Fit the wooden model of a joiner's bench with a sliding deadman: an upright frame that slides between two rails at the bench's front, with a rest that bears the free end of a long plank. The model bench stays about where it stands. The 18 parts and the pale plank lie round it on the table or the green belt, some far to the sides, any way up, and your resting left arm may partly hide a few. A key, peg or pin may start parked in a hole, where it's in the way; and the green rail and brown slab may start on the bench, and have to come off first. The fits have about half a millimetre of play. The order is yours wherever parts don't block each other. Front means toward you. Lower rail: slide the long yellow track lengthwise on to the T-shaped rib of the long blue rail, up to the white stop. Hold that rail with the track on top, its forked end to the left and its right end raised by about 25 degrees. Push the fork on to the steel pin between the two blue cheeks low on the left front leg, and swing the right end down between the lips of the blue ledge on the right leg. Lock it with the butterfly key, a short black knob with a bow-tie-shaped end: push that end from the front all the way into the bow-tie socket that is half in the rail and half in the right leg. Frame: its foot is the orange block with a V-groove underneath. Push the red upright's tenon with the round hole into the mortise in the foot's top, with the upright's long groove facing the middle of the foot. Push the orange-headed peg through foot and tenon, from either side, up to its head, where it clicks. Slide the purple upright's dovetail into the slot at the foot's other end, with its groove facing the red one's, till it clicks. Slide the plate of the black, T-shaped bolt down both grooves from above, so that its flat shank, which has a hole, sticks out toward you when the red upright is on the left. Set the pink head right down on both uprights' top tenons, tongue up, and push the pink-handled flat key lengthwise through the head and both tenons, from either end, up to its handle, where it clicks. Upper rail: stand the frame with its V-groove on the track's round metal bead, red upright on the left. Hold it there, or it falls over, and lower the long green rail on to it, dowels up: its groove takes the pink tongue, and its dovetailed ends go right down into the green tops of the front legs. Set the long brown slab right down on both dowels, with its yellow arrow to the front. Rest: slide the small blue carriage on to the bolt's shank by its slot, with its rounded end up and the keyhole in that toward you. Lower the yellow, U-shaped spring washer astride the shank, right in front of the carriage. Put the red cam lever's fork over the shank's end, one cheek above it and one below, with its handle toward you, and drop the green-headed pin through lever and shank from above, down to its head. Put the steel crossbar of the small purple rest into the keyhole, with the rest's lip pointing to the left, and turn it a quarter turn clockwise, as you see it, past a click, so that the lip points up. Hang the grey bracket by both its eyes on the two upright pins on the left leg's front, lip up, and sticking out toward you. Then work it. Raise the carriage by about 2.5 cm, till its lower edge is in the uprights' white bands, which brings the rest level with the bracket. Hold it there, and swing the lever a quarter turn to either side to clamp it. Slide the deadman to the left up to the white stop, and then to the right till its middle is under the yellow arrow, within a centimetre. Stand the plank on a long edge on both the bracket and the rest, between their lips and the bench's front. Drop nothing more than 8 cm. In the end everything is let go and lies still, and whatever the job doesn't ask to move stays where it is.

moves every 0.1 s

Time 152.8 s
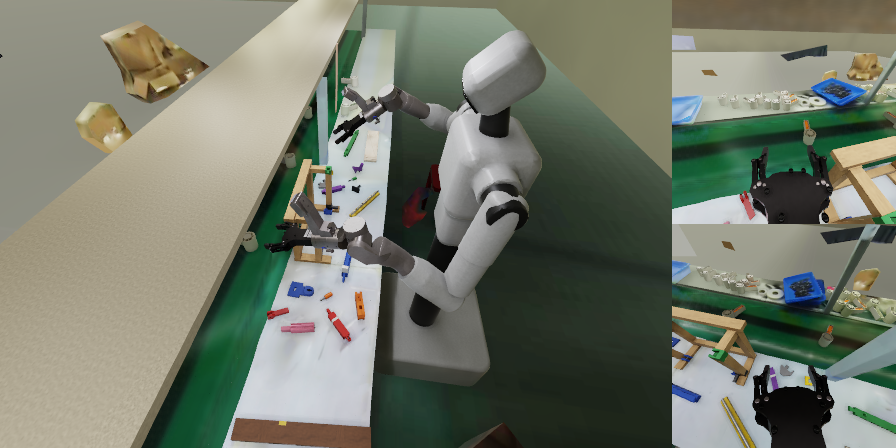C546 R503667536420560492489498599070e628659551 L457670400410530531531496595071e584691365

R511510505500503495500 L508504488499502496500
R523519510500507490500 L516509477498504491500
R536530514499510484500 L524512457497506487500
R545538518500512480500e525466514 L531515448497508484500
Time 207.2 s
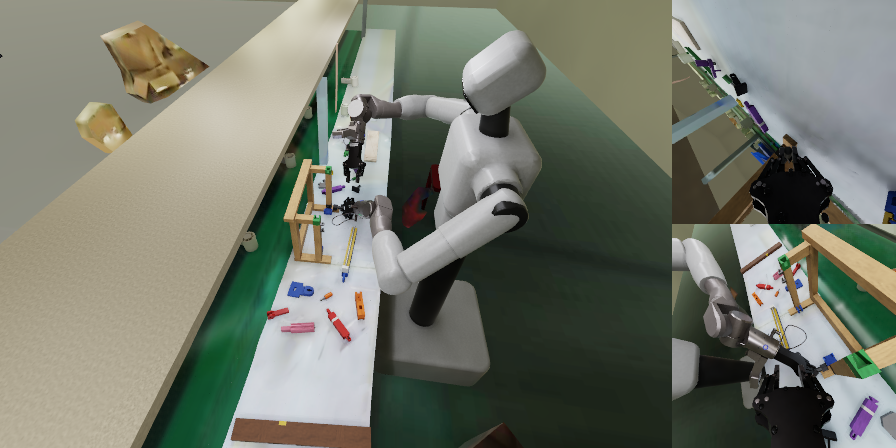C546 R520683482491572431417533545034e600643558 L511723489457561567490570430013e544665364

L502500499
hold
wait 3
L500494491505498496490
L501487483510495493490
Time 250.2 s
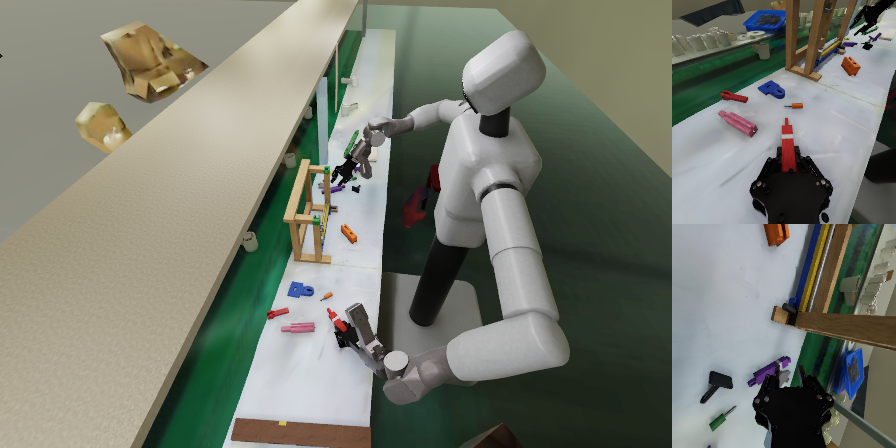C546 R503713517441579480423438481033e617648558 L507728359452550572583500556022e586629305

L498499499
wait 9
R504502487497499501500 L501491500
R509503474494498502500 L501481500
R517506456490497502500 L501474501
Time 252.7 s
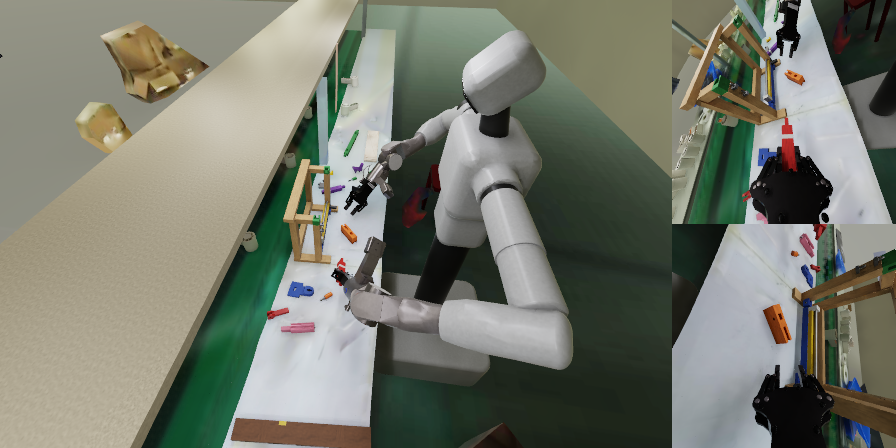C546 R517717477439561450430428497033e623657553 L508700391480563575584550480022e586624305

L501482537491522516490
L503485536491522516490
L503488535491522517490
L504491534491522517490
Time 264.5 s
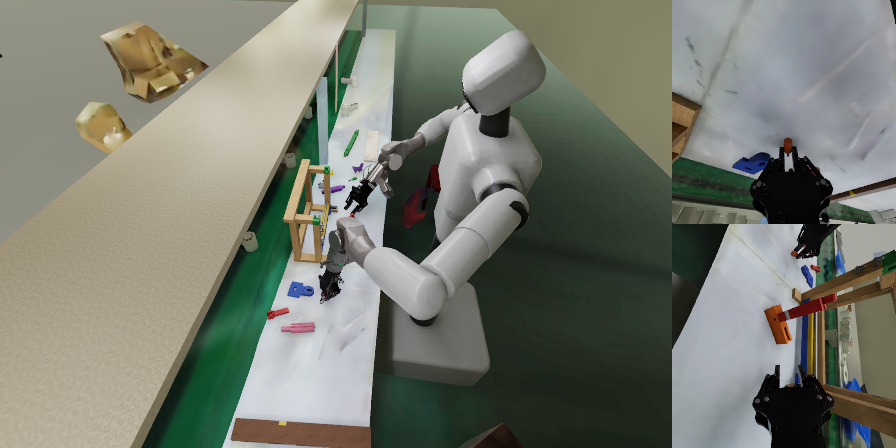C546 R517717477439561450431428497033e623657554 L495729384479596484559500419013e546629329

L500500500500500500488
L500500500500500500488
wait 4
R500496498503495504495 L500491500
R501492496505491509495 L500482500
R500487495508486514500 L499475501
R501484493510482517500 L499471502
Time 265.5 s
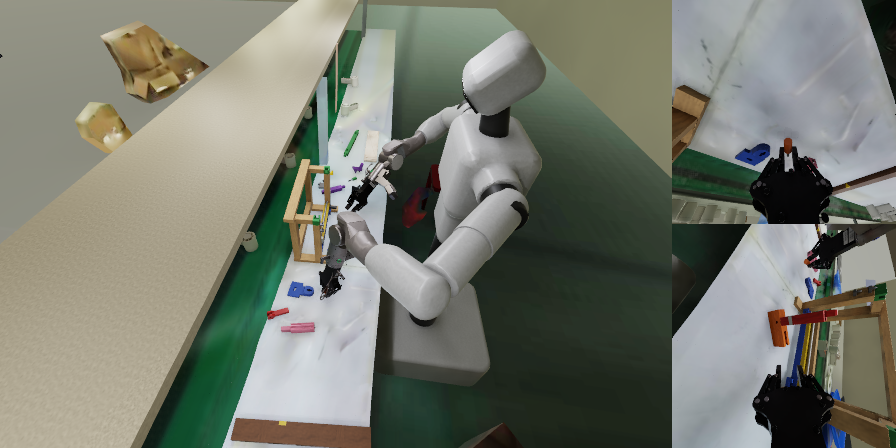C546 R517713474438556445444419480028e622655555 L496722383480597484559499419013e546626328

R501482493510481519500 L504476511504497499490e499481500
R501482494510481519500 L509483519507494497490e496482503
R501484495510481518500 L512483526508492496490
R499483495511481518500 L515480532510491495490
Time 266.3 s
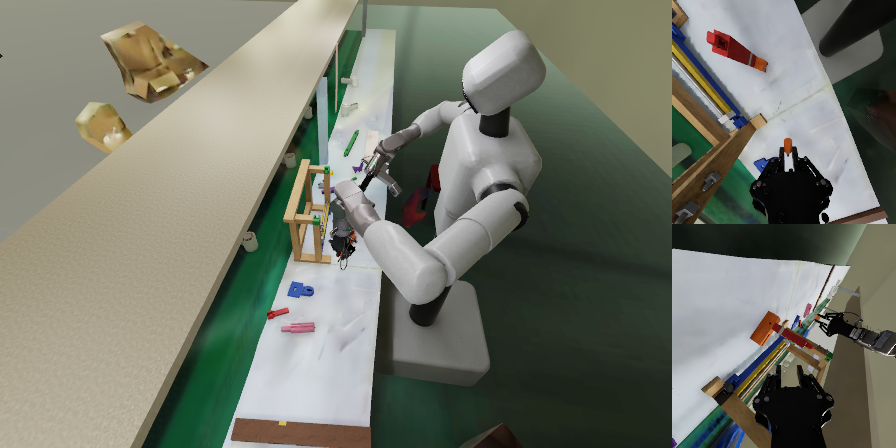C546 R519700468447544427511418443028e619650557 L509706408498600508579506439013e544619331

R499481494510481519500 L515472552515485492490
R499481493510481519500 L516473553516485491490
R498481492510481519500 L514474553517484490490
R498481492510481519500 L513474553518484490490e496515507
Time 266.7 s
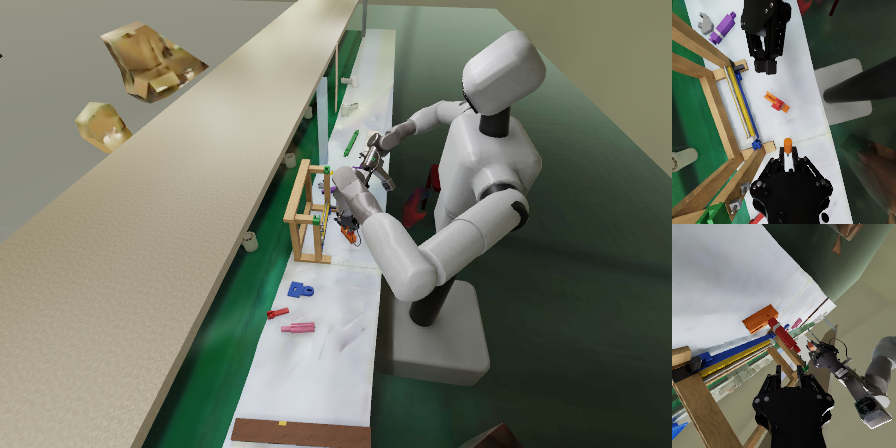C546 R520692464460542419553439442028e614649557 L516693433508593535593505465013e541623334

R498480493509481520500 L509478543515486492490e497515506
R498480492509481519500 L507482534512489493490
R498480492510482519500 L506488524508493495490
R498479491510481520500 L504493515505496497490
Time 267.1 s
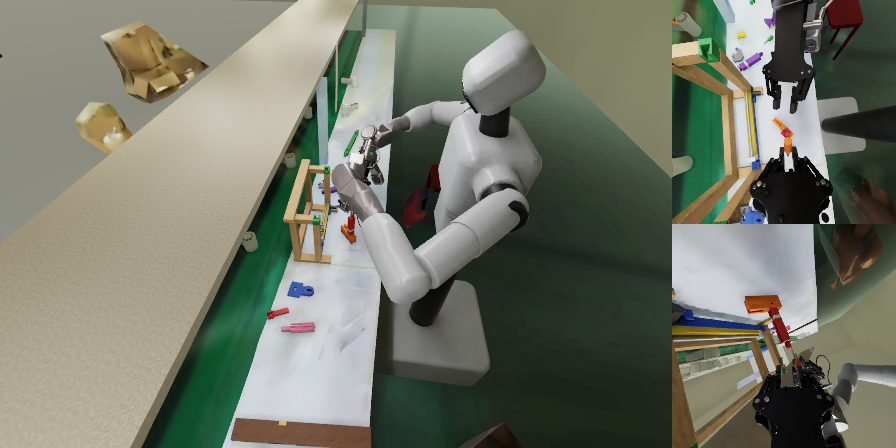C546 R521686461471545416582465454028e608649557 L518686445510586549598501479013e540628336

R499479491509481520500 L502496507503498499490
R498479492509481519500 L501499503
R498482493508484516500
R497484494507487514500
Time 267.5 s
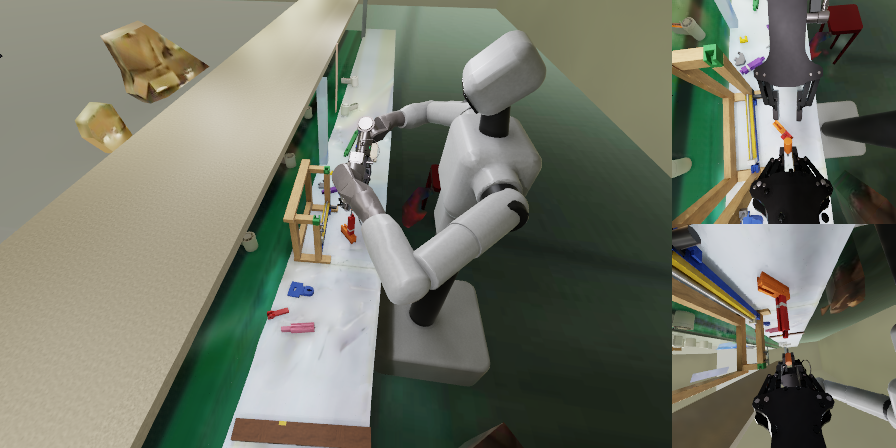C546 R521680459481550415595490472028e601648556 L519686446509586551598501480013e540629336

R499489495504491510500
R498492496502494506500e491489502 Le499494500
R499497498501497503500e494490502 Le499494500
R498498501
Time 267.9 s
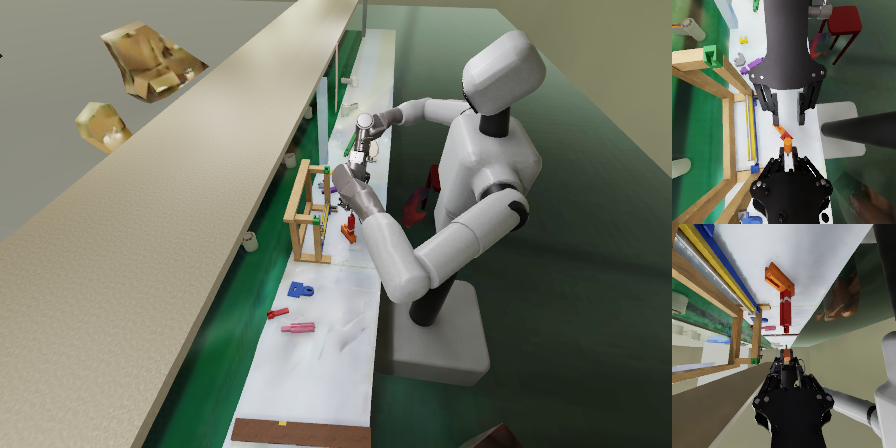C546 R521677457484552416598500482028e597645556 L519686447510585551598501480013e540628336

R499499501
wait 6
R498505493
R497509487501500500500
R498509484
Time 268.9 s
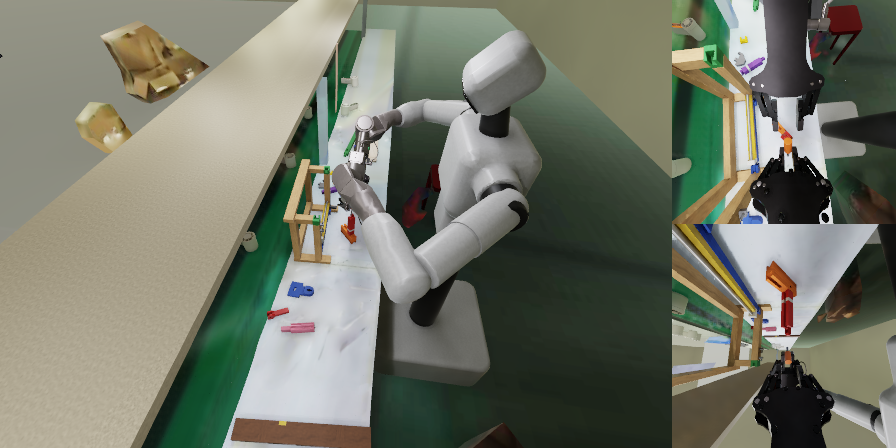C546 R520679454483552416598501481028e596646555 L519686447509585551598501480013e540628336

R499505490e492495499
R499505493e493492501
R497505495
R497505494
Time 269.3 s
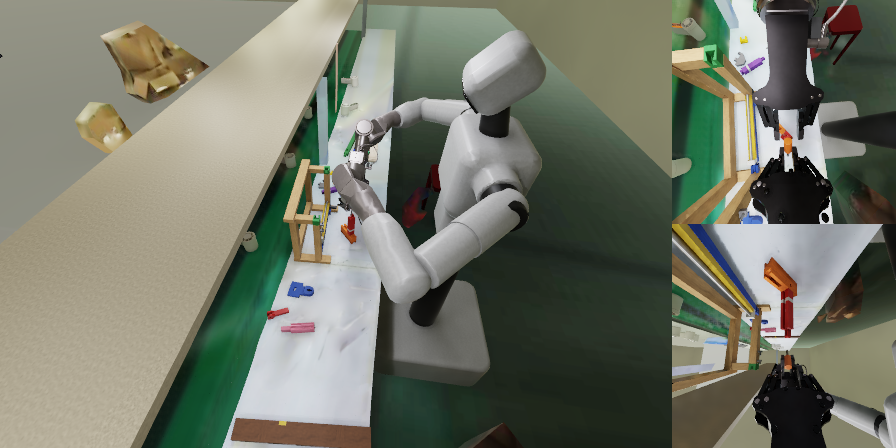C546 R520680451484552416598501481028e593645555 L519686446509585551598501480013e540628336

R498504493
R498505494
R499505494e493494500
R499505493e493492500
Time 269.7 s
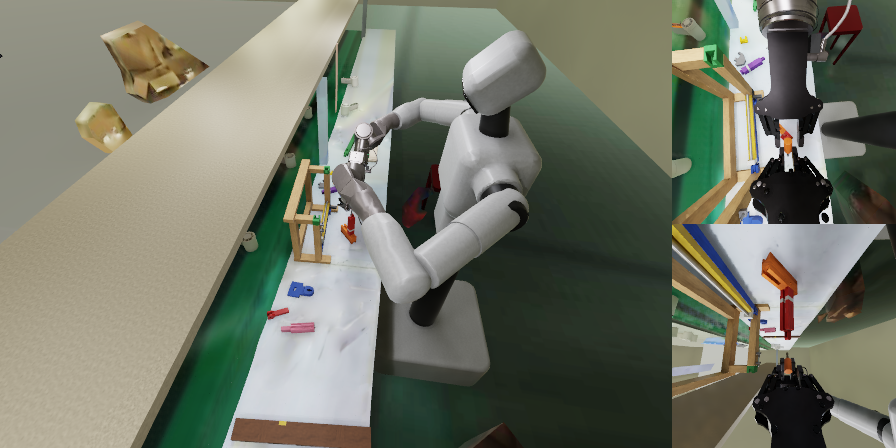C546 R519682448484552416598501481028e591645554 L519686446509585551598501480013e540628336

R499503497
R498501500
R499500500500501500472
R499500499500501500472
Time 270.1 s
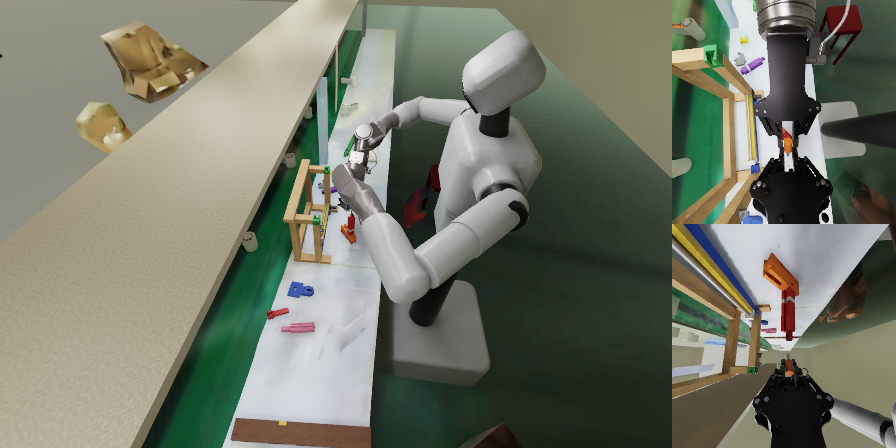C546 R519683448483552417598501481015e591644554 L519686446509585551598501480013e540628336

R501500499500500500484
R501500500500500500488
R500500500500500500488
R500500499500500500488
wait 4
L500500500500500500515
L500500500500500500515
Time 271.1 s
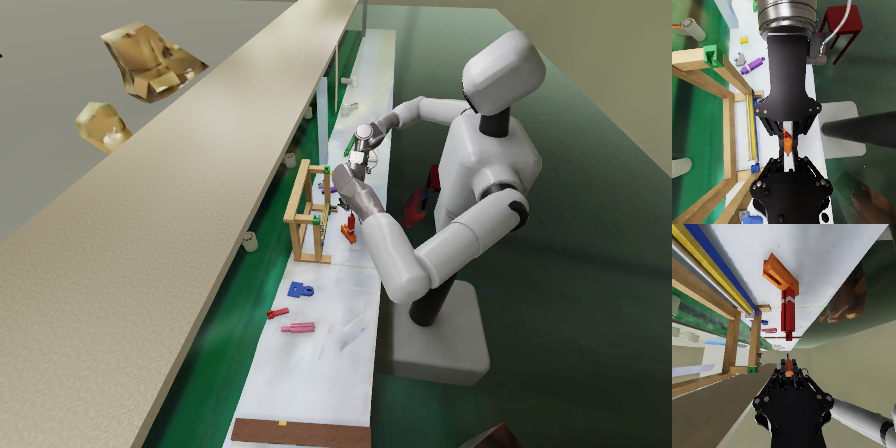C546 R519682448483552417598502480013e591644554 L519686447509585551598501480019e540628336

L500500500500500499512
hold
hold
hold
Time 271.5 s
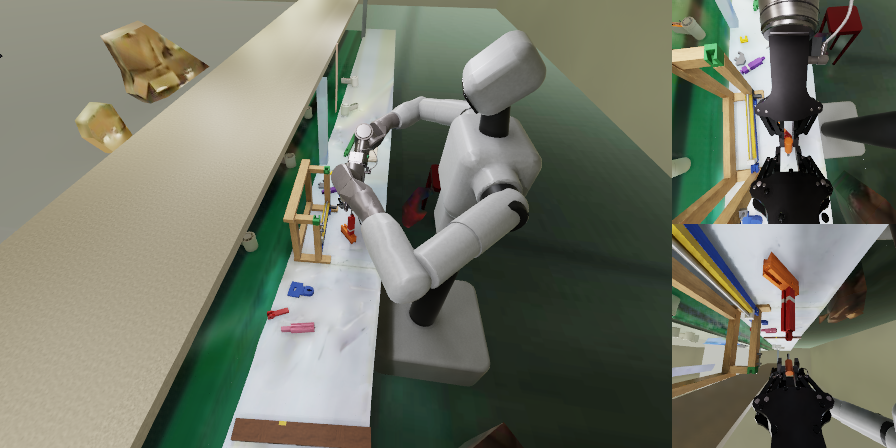C546 R519682448483552417598501480013e591644554 L519686446510585551598500480026e540627336

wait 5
L499490494
L498480488
L495475485
L495474486
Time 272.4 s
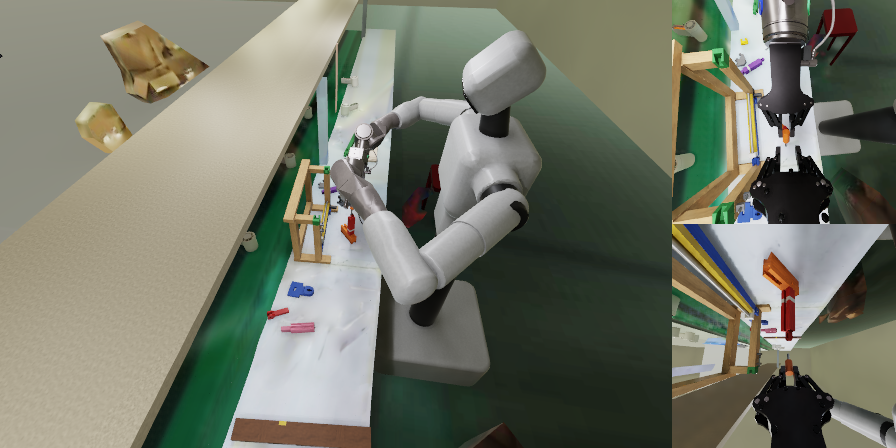C546 R519682448483552417598501480013e591644554 L519680443511585551598499480026e542625333

L496484492
L497494497
hold
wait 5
R506488507497500496490
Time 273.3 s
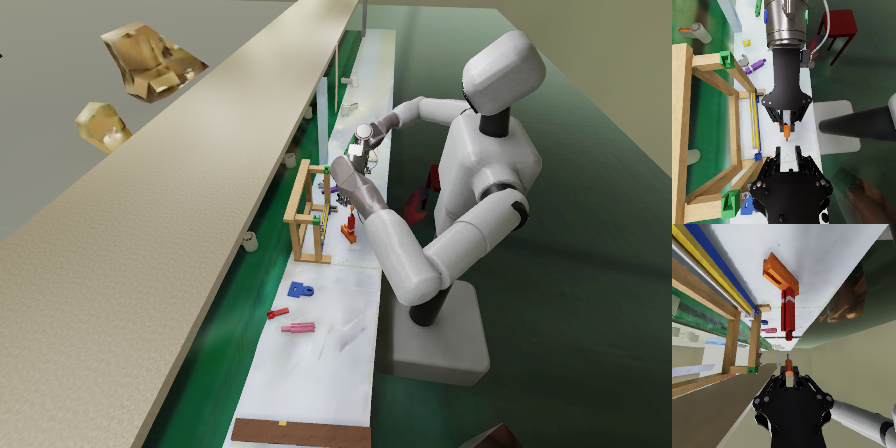C546 R519682448484552416598500481014e592644555 L518676441510585551598500480026e543623332

R512476514494501493490
R513475521489504487490
R515478523484506481490
R511494520483507478490
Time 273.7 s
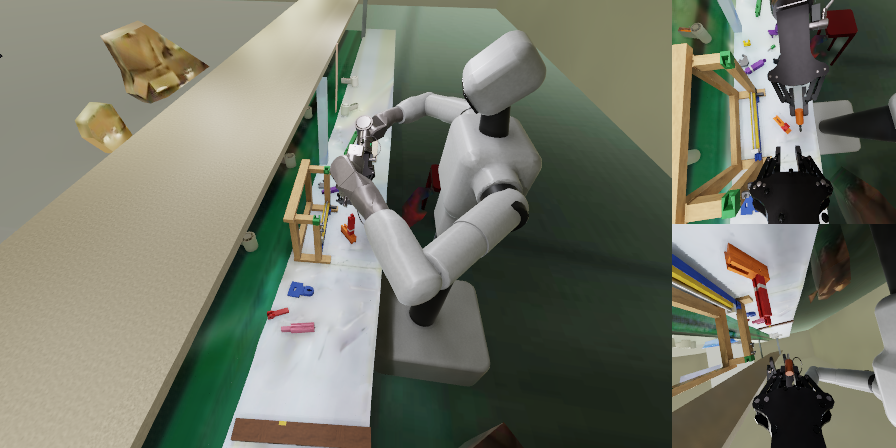C546 R526672454490538408594475479014e599641558 L518676441510585551598500480026e543623332

R506506516483508477490
R505514512482507476490
R504518511482507477490
R503518509483508476490
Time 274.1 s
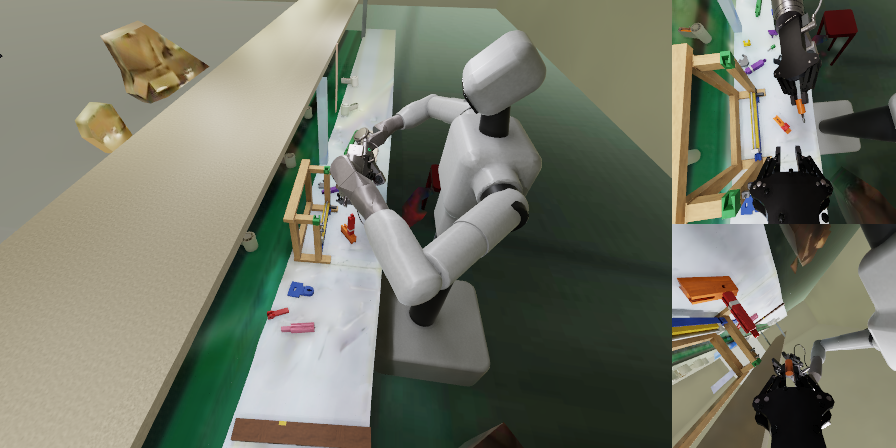C546 R528675459489515402578440482013e603644558 L518676441510585551598500480026e543623332

R503516506483507476490 Le500494500
R503514505482507476490 Le500493500
R502513504482507476490
R503512503483507476490
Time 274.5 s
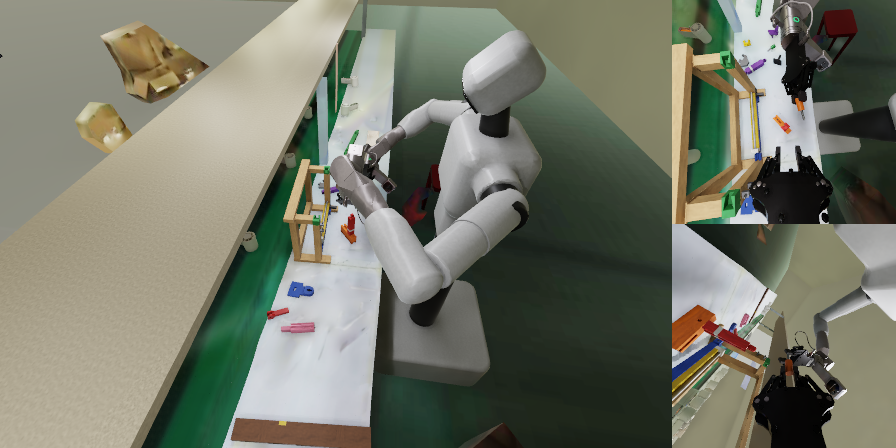C546 R528679461481494402552414495013e605649557 L518676441510585551598500480026e543621332

R502511502484507476490
R502511501484507475490
R502510501484507475490
R502509500484507476490
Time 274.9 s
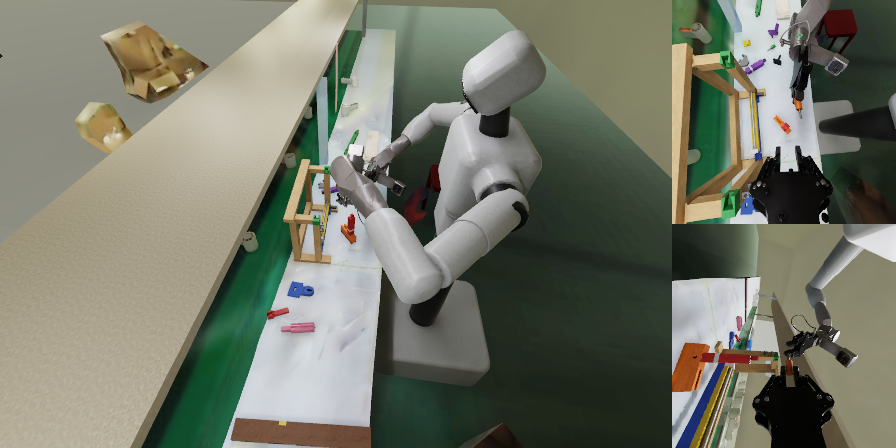C546 R528681462465480408519403514013e608652556 L518676441510585551598500480026e543621332

R502507499484507476490
R503507498484507475490
R504508498485507475490
R506511499485507475490
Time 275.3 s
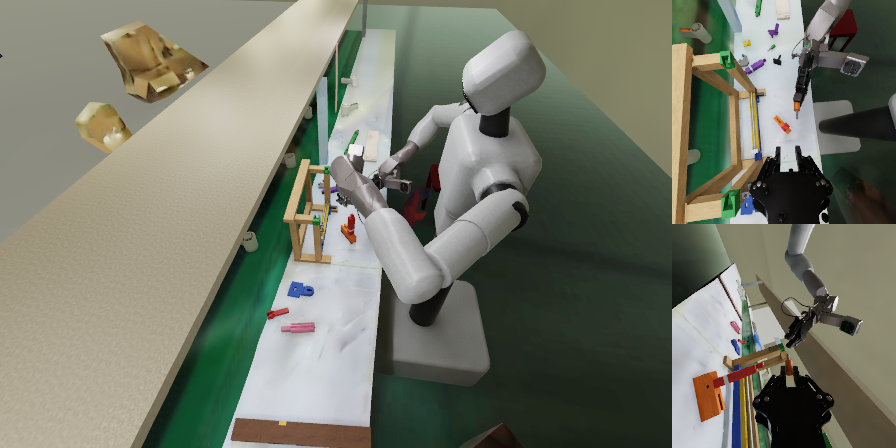C546 R528684461447475419488408537013e612654555 L518676441510585551598500480026e543621332

R507512500485507475490
R508515500485507475490 Le500494500
R509516501486507475490 Le500493500
R512521501487508474490 L500507500504496501510
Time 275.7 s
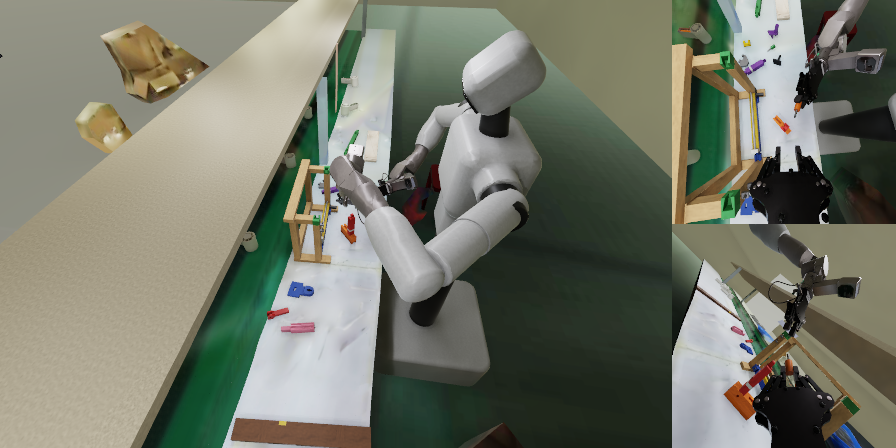C546 R530689462430480431463428558013e617654555 L517676441509585552598501481028e544621331

R514523501487508474490 L502515502509492501510
R517529501488507474490 L507527502514488501507
R519532502489507474490 L508533504518484502500
R519536502489507473490 L512537502518483501500
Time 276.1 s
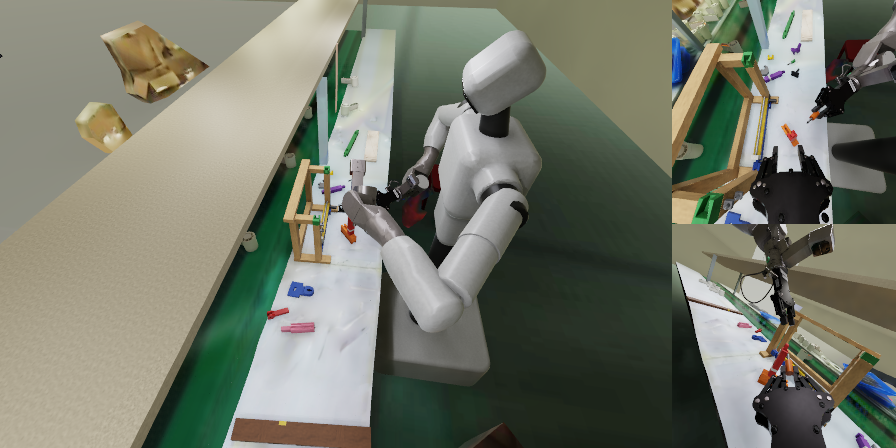C546 R535701463418498442448457574013e620654555 L517686443492571570600509502036e553631322

R517537501489507473490 L513537502518484500500
R510539498489507474490 L513538502519484500500
R503540495489506476490 L513541501518483500500
R493536492491505482490 L514541501518483500500
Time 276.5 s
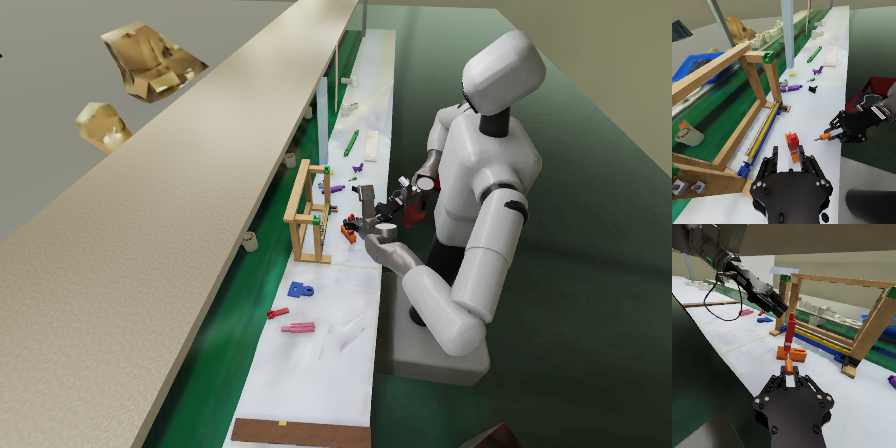C546 R538717462416519449447490584013e621657554 L518698444470547583595509530036e564641317

R486533492494504486490 L514541502518484500500
R483520490497502492490 L513538502515487499500
R482509491499501497490e497515490 L512532502512489499500
R486503493e499510493 L508521502508493499500
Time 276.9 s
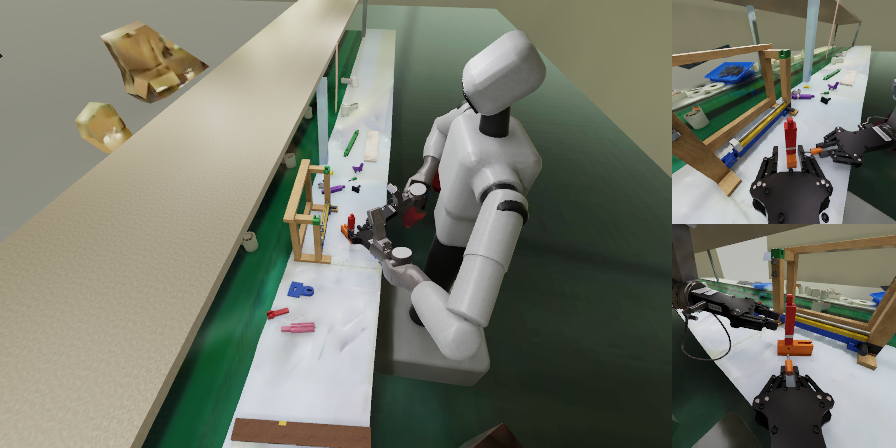C546 R532724458417526450448499586013e619663550 L521710445453528584588502548036e567653320

R491502496 L507516502505496499500
R496502498 L502507501502498500500
R497501500 L503505501
L502501501e504503500
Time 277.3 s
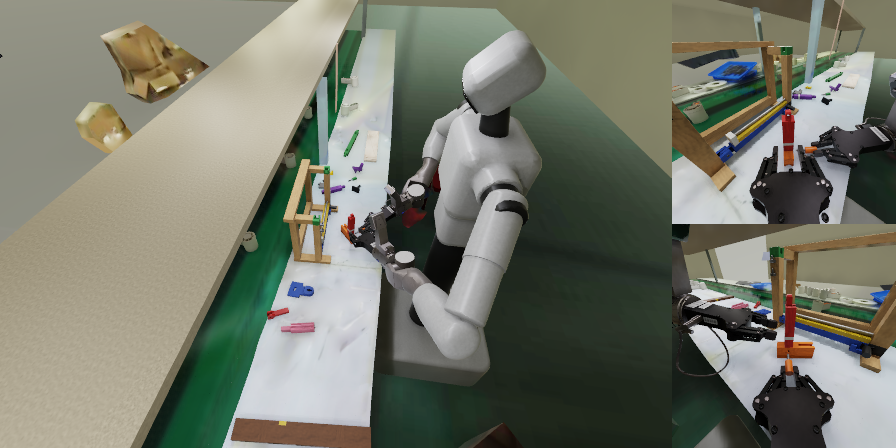C546 R530724457417526451449500586013e618664549 L522712445451526583586501551036e567656321

L502501501
hold
hold
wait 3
L496502507
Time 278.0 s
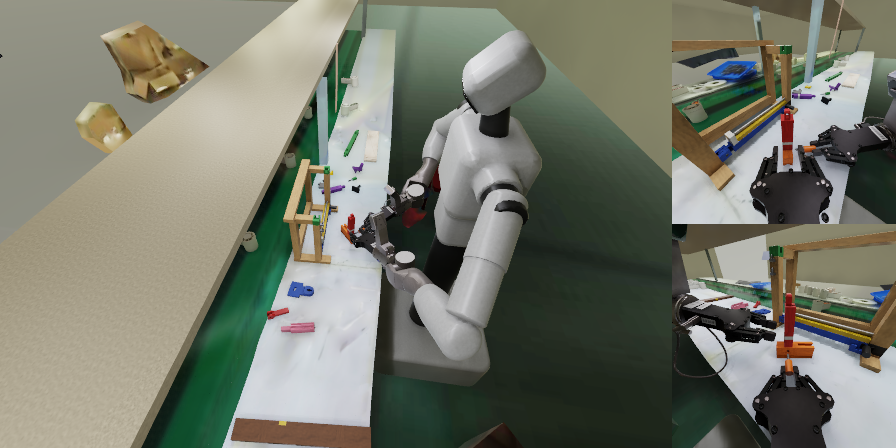C546 R530725458417526451449499586013e618664549 L522713446451526583586500551036e568657322

L493503513
L492503513
L494501507
L494501506
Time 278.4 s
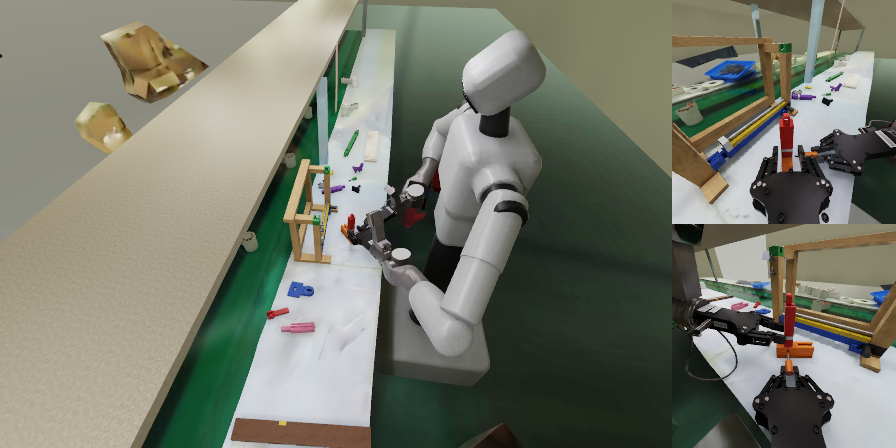C546 R530725458417526451449499586013e618664549 L520714450451526583586500550036e566659325

L494502506
L495501507
L495502506
L495501506
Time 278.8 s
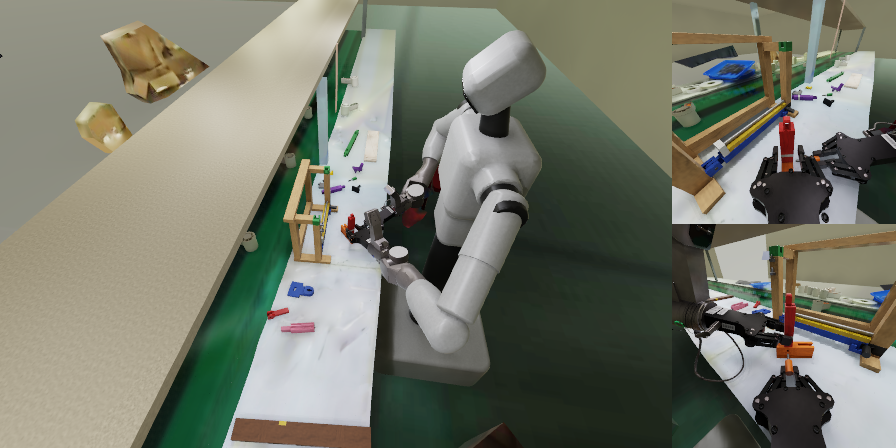C546 R530725458417526451449499586013e618664549 L519715452451526583586500550036e565661327

L495501506
L496501505
L497500502
L498500500
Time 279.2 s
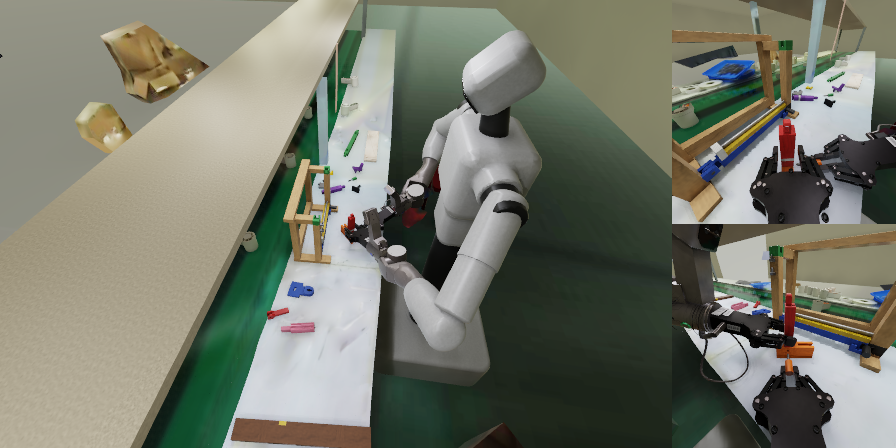C546 R530725458417526451449499586013e618664549 L518715454451526583586500550036e564662328

L498499500500500500465
L499499500500500500465
L499499500500500500477
L499500500500500500480
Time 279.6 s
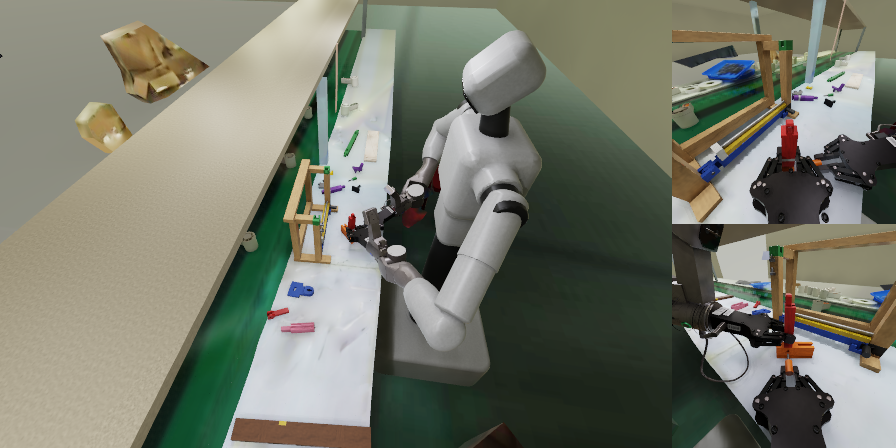C546 R530725458417526451449499586013e618664549 L518715454451526583586500550022e564662328

L499500500500500500480
L499499500500500500480
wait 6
R499499500499500501490
R497499499498500502490
R497499499
R498499499
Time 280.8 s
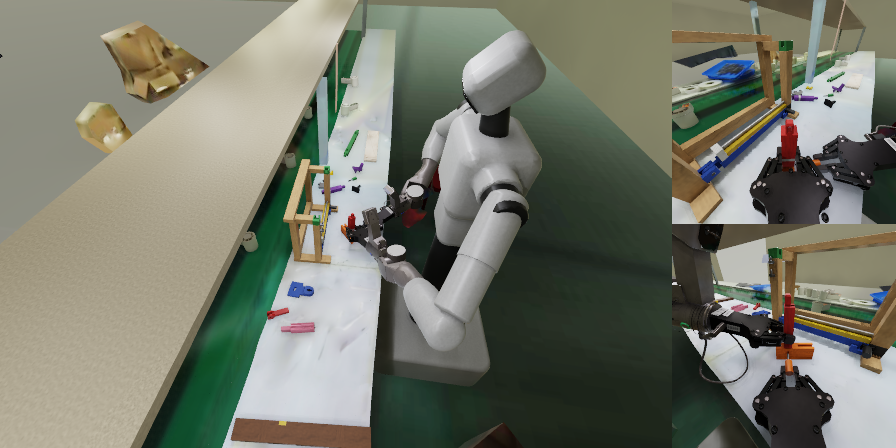C546 R529725457417524450449500586014e618665548 L518715454452526583586500550022e564662328

R498499499
R498499498
R498500498
R498500499
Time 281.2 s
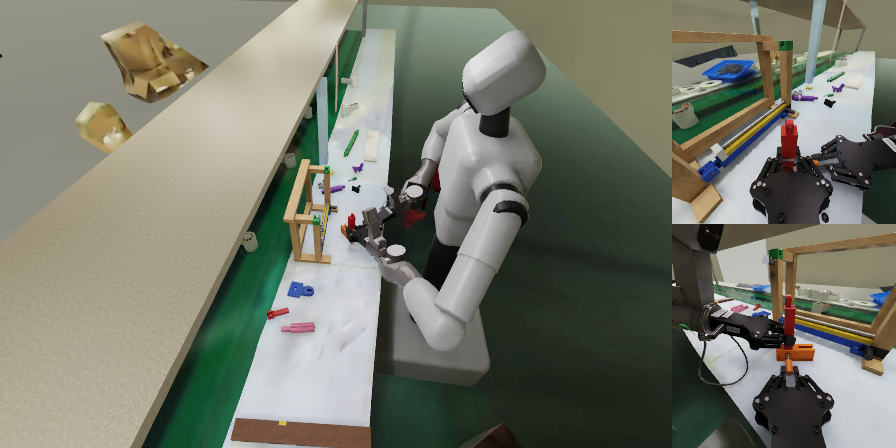C546 R529725457417524450449500586014e618666548 L518715454452526583586500550022e564662328

R497500498
R495499497
R494499496
R494499497
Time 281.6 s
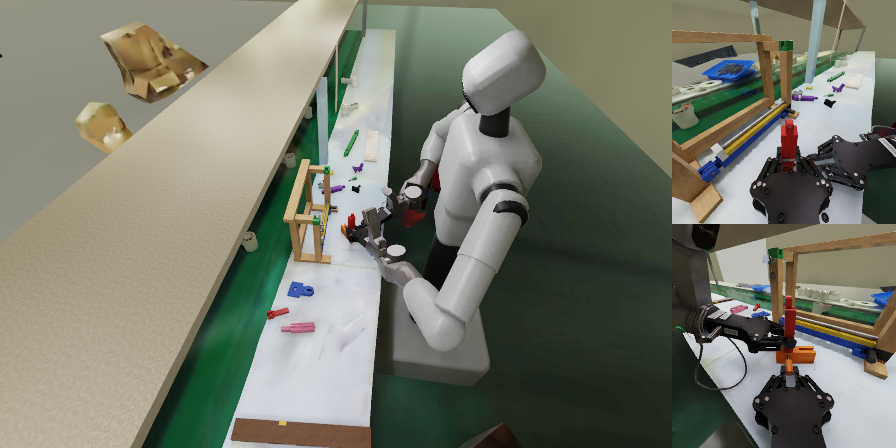C546 R527725456417524450449500586014e617667547 L518715454452527583586500550022e564662328

R494500497
R494500496
R495500497
R496500498
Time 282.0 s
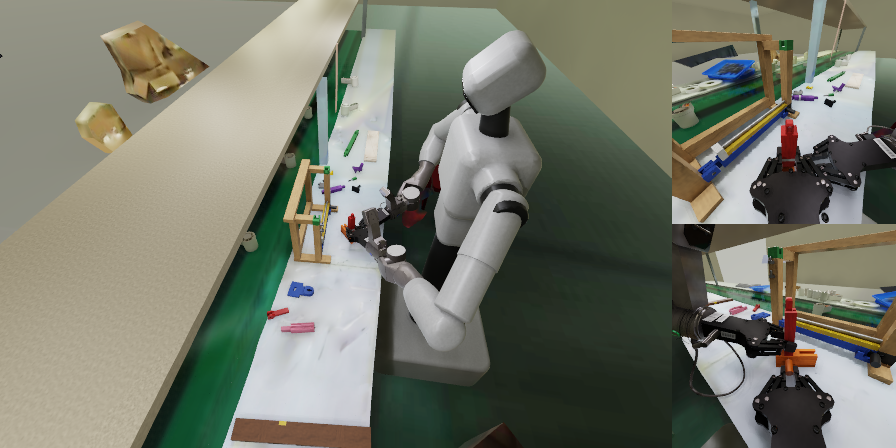C546 R525725454417524450449500586014e616668546 L518715454451527583586500550022e564662328

R496500498
R496500498
R498500499
hold
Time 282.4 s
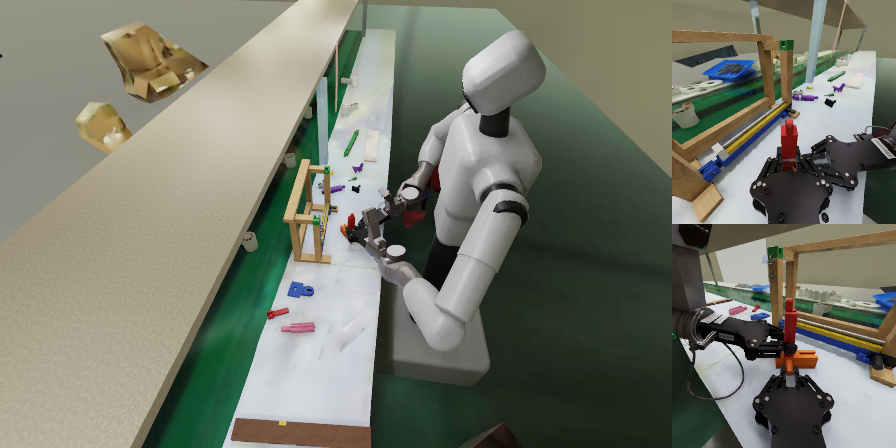C546 R524725454417524450449500586014e615668545 L517715454451527583586500550022e564662328

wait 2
R500500500500500500514 L500500500500500500514
R500500500500500500511 L500500500500500500511
R500499500500500500509 L500500500500500500509
hold
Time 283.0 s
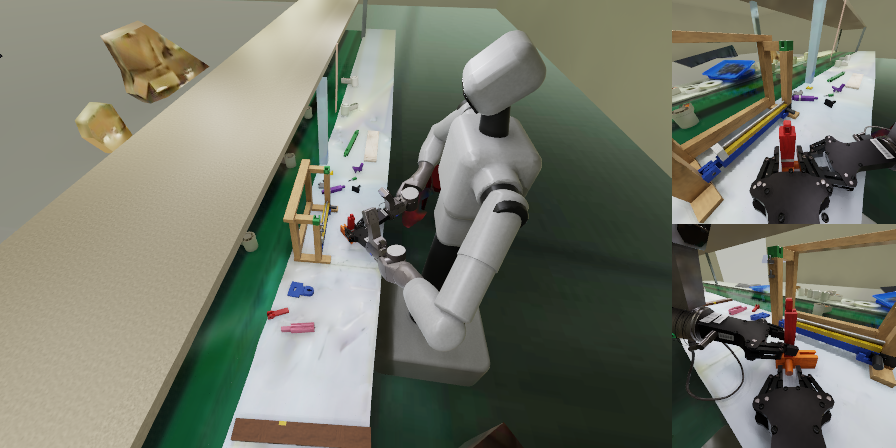C546 R524724454417524450449500586023e616668546 L518715454451527583586500550031e564662328

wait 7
R508498506
R517496510
R522496513501499500500 L503498495
R523496513 L506496490
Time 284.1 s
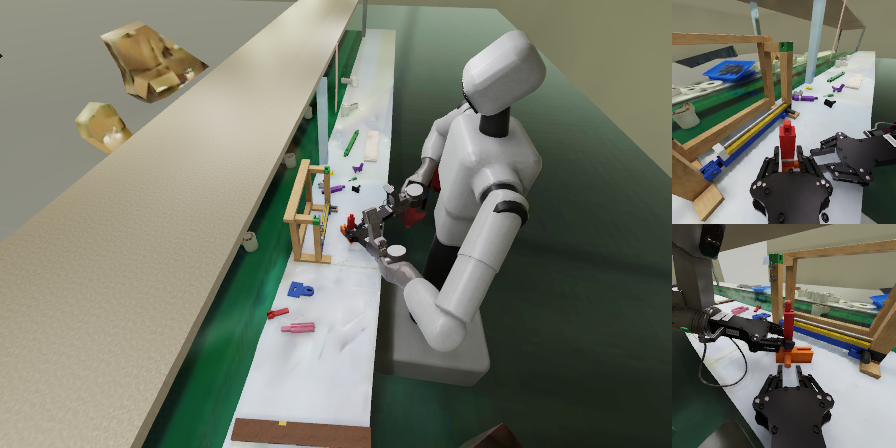C546 R528722457417523450448499586023e618665549 L518715453451526583586500550031e564661328

R512497513505495502512 L508496485
R503500511509492504512 L510497484
R495499516514489507508 L510498486
R493500519517487508500 L509498488
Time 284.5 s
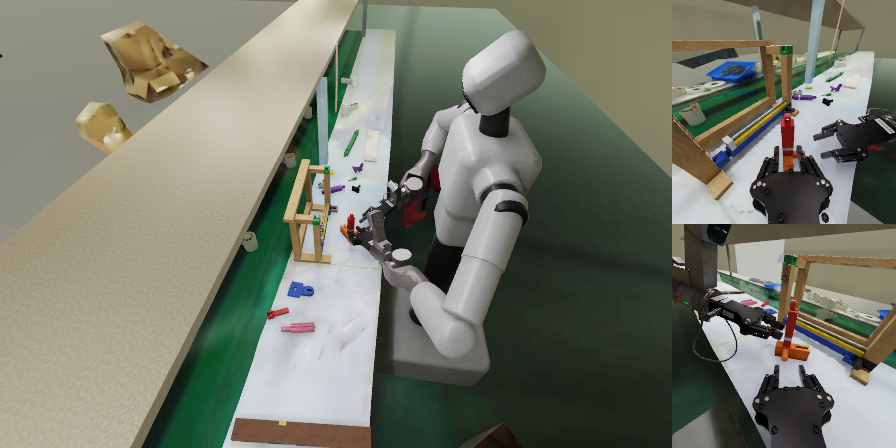C546 R531721462422526442438484577035e618657554 L521713447451526583586501550031e567658323

R490499525520485510500 L506499492
R489498526521484511500 L504500494
R488499528521484511500 L503500497
R488499527521483511500 L503501499
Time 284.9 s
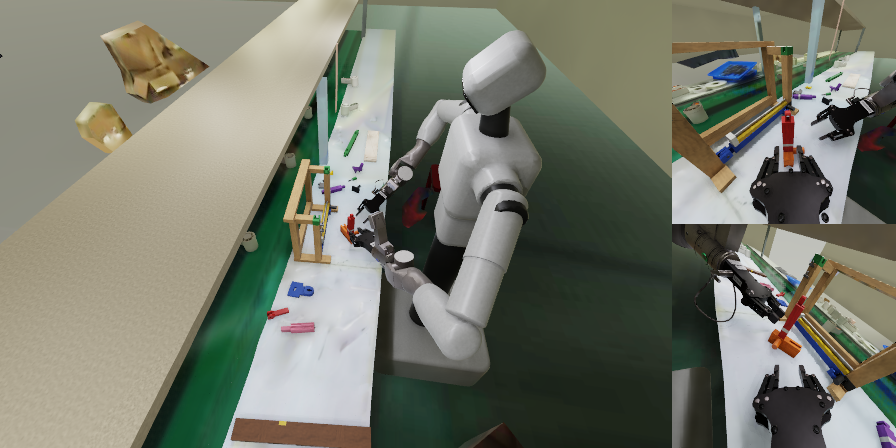C546 R528721471434533433426455550035e617648558 L522712445451526583586501551031e568656321

R487498528521483512500 L502501500
R487497528521484512500 L502501500
R488498527521484511500 L502501500
R488497526521483511500 L502501500
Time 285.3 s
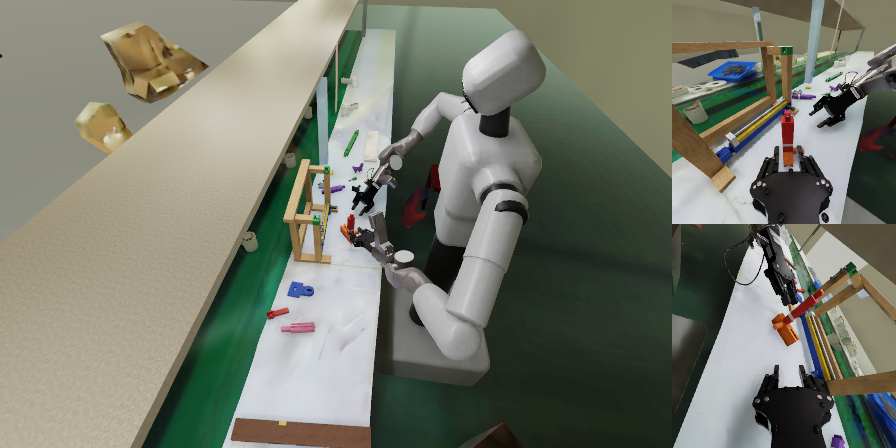C546 R525721481446545429427433513035e616642560 L522712445451526583586501551031e568656321

R487497527521483512500 L502501500
R486497527521484512500
R487498527521484511500
R487497526521483511500
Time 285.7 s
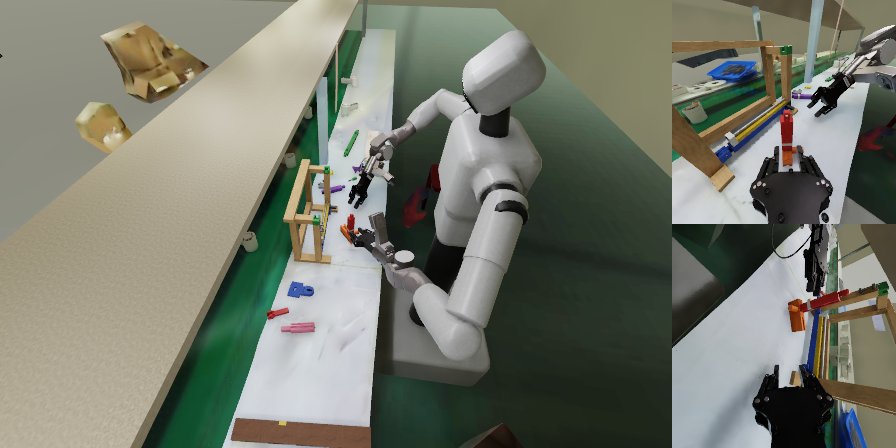C546 R521721491455558432441424473035e614640561 L522712446451526583586500550031e568656321

R487497526521483511500
R487496525520484511500
R487497524520484511500
R487497523520483511500
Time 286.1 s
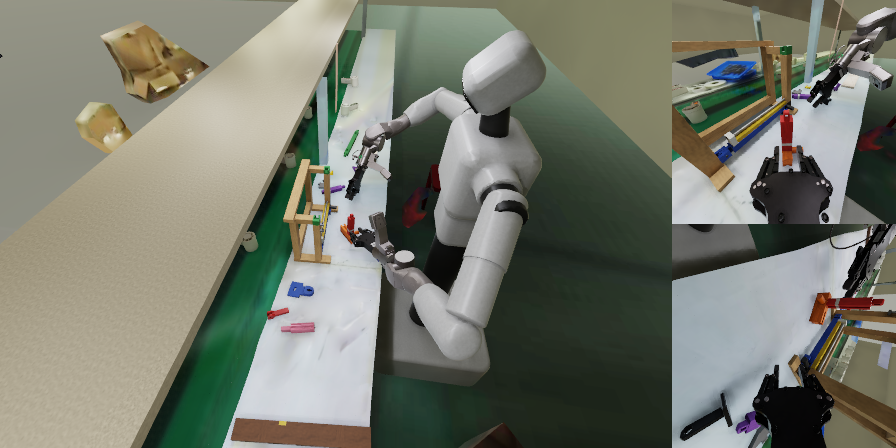C546 R517720502461572442464430438035e611638561 L522712446451526583586500550031e568656321

R487497523520483511500
R487497522520483511500
R487497522520483511500
R487497522520483511500
